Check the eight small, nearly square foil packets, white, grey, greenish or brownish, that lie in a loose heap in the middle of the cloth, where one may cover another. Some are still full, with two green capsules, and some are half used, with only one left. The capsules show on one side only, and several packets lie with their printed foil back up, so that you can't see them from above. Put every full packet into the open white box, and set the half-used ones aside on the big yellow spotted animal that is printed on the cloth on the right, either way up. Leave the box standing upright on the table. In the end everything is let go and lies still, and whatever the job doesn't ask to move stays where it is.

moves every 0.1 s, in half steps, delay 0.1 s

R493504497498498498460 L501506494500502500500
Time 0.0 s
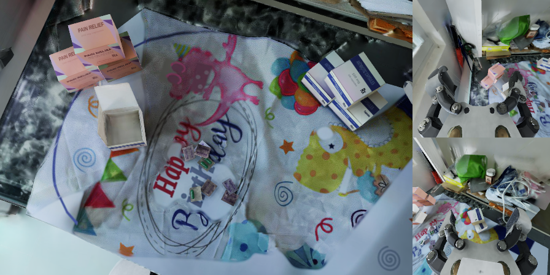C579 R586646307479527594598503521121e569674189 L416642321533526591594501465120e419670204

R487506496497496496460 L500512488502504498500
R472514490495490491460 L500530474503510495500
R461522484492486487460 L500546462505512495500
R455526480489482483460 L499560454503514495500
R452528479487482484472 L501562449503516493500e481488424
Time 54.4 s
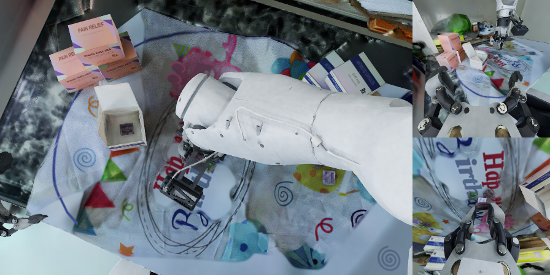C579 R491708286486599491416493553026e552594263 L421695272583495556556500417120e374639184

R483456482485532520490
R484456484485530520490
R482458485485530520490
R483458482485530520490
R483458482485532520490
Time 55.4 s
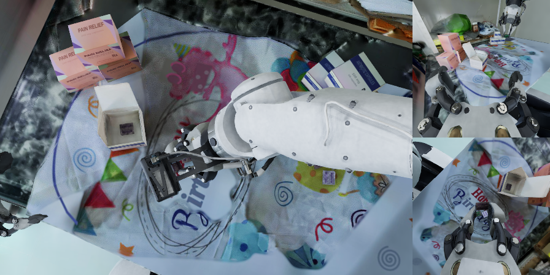C579 R483687279445583486462490592026e574589259 L421695272583495556556500417120e374639184

R495486495495510505490
R498494498
hold
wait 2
R489504510503502495490
R480510517504504489490
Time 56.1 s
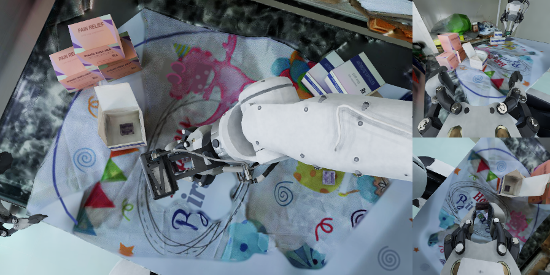C579 R482685278442581487468492595026e575589258 L421695272583495556556500417120e374639184

R464518530505508481490
R454524541506510475490
R460518528505506481490
R460518530505506481490
R455524539506510475490
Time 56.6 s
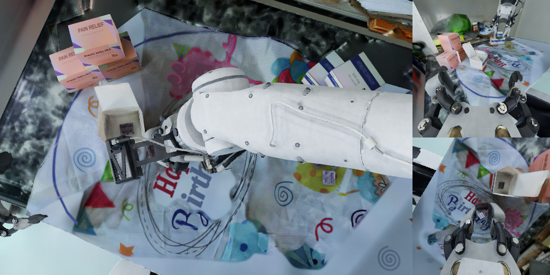C579 R474690286456590494474493596026e560589262 L421695272583495556556500417120e374639184

R458518530507508481490e432524508
R456518531507508481490e432532504
R453522539506512475490
R454514529505508481490
R456518531505508481490
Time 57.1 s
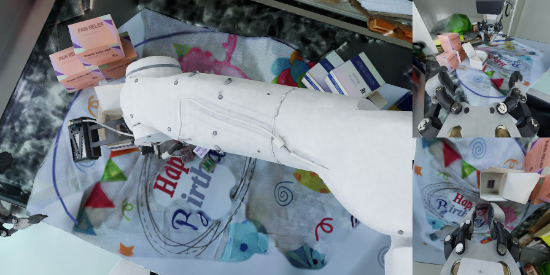C579 R463694295476597503481492598026e541595262 L421695272583495556556500417120e374639184

R454524541506510475490e410572481
R459520526506506483490e435568483
R469538511501506494490
R483556511501504494490
R490574503
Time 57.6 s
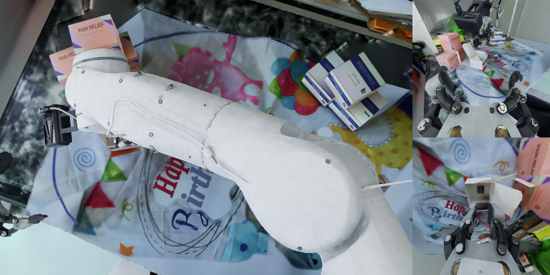C579 R455701302491599509486490599026e525608259 L421695272583495556556500417120e374639184

R498578498e481582479
R501552496e496560486
R496536488
R497530496
R499522496498500500514
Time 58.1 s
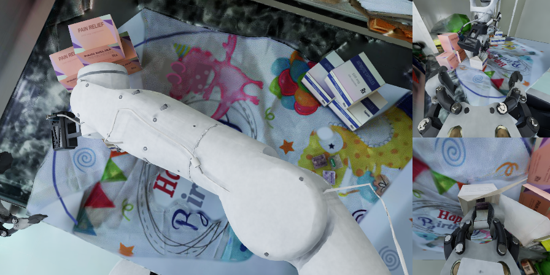C579 R455714303493599509486490598026e520621255 L421695272583495556556500417120e374639184

R497510492498500500508
R498502498500500500506
hold
hold
hold
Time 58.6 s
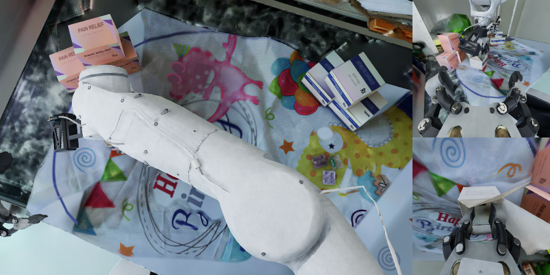C579 R454716303492599509487490599034e519624253 L421695272583495556556500417120e374639184

R500464500
R500428500
R501408504
R501408504
R501444504e522484513
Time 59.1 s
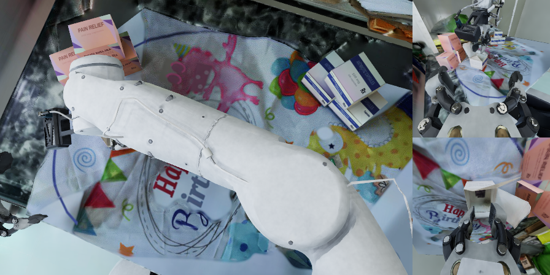C579 R454703302493599508487491599034e524617257 L421695272583495556556500417120e374639184

R499480504e513506504
R499502496
hold
hold
hold
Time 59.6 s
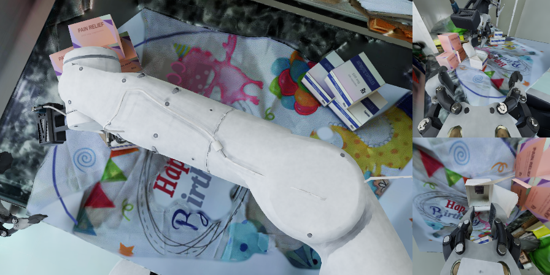C579 R454698302492599509486490599034e526615259 L421695272583495556556500417120e374639184

R514500496500486498500
R525498492500472498500
R531496491502464498500
R535496491501462496500
R535496489499462496500e542498510
R535496491500464498500e542500510
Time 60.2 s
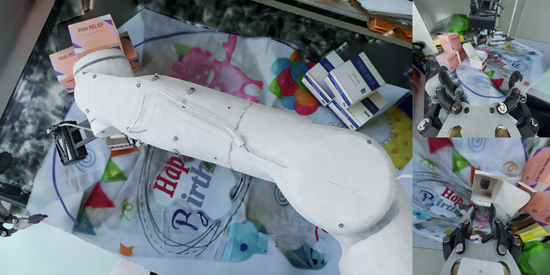C579 R460697299493600507459491591034e534613261 L421695272583495556556500417120e374639184

R530498485500464498500
R532498485499462496500
R532500487499462496500
R533504489500462498500
R529512490500462498500
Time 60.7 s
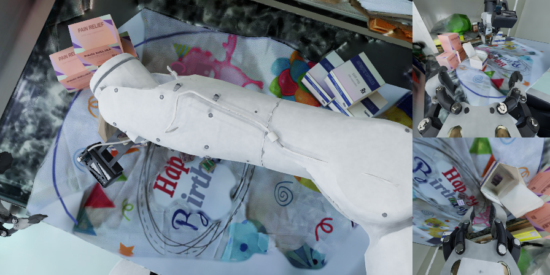C579 R468697296494600504431493572034e542611263 L421695272583495556556500417120e374639184

R525520488500464498500e494442503
R532522495503462493500
R534522497503462493500
R529524492501462494500e496478499
R529522492501462494500e492474499
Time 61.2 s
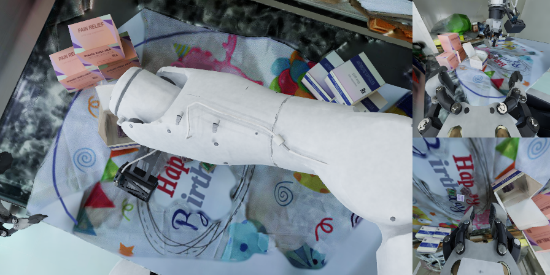C579 R474703292494600502410494544034e544604264 L421695272583495556556500417120e374639184

R527522492501462496500
R529524492499462496500
R529524490499462494500e481472495
R527522492501462494500e477470493
R520512497501478496500
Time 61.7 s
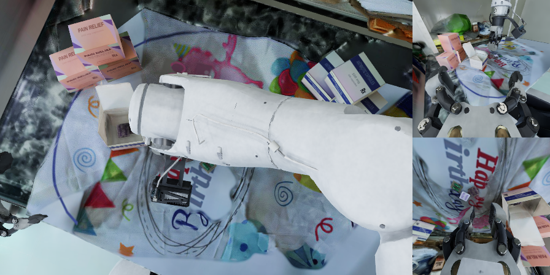C579 R480709289497600500401497510034e542599263 L421695272583495556556500417120e374639184

R518512497500482498500
R516512496500478498500
R519514495501478496500
R512508496500486498500
R509508495500488498500
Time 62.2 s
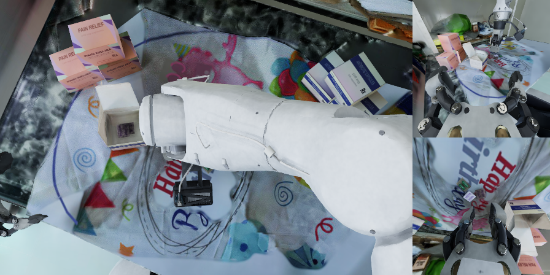C579 R484712287499600501400499492034e540597263 L421695272583495556556500417120e374639184

R510508497500484498500
R511510494500484498500
R512508498502484498500
R510506497500488498500
R506502497e510508502
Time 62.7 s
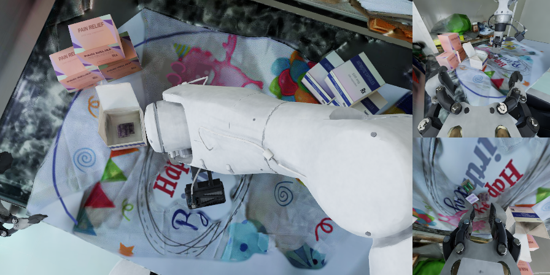C579 R487714286500600501402500479034e539596263 L421695272583495556556500417120e374639184

Re512510502
hold
hold
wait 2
R494518489500498500500
R487532480500496500500
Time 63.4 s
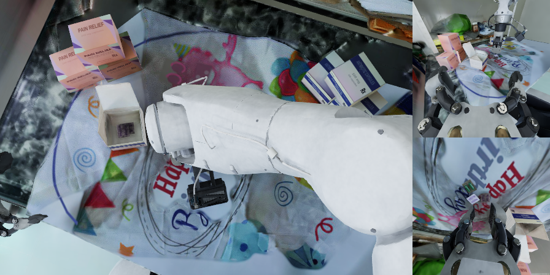C579 R487715286500600501403500478034e540598263 L421695272583495556556500417120e374639184

R487542482
R493544491
R498532498e504536501
R500518498e510526502
R498506498500500500467
